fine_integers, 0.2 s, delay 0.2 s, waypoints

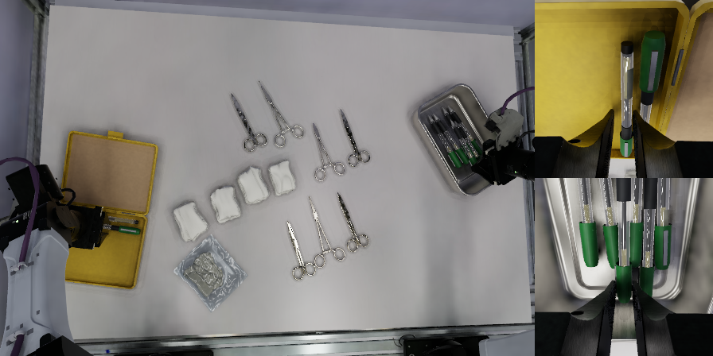R 420 -401 33, 36 21 -91, 49 -87 -1, 15. L 282 437 17, -1 10 -100, 99 -17 -2, 16. Camera 303 199 850, 10 -13 -99, -1 -99 13
41954,-40144,3259,-28685,-7505,-6169,1470,28157,43740,1709,-23397,-19728,-891,1641

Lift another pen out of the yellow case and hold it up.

41991,-40130,3251,-28695,-7423,-6072,2688,27850,43570,1155,-23385,-19697,-596,0
